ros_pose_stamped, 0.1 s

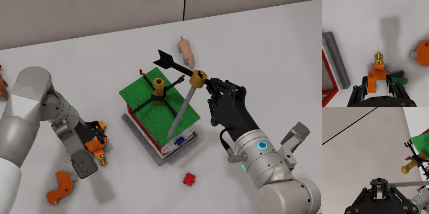R 510 -110 356, 93 22 -30, -36 39 -84, 8. L 526 152 76, -11 -24 -96, -30 93 -20, 37. Camera 183 39 1065, 39 -6 -92, -15 -99 0
right_pose: {position: {x: 0.5100, y: -0.1101, z: 0.3555}, orientation: {x: -0.493, y: 0.638, z: -0.245, w: 0.539}}
right_gripper: {position: 0.0079}
left_pose: {position: {x: 0.5262, y: 0.1521, z: 0.0764}, orientation: {x: 0.146, y: -0.980, z: 0.114, w: 0.075}}
left_gripper: {position: 0.0371}

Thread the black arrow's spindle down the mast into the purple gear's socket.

right_pose: {position: {x: 0.5322, y: -0.0815, z: 0.4114}, orientation: {x: -0.536, y: 0.546, z: -0.317, w: 0.561}}
right_gripper: {position: 0.0000}
left_pose: {position: {x: 0.5261, y: 0.1521, z: 0.0764}, orientation: {x: 0.146, y: -0.980, z: 0.113, w: 0.075}}
left_gripper: {position: 0.0377}
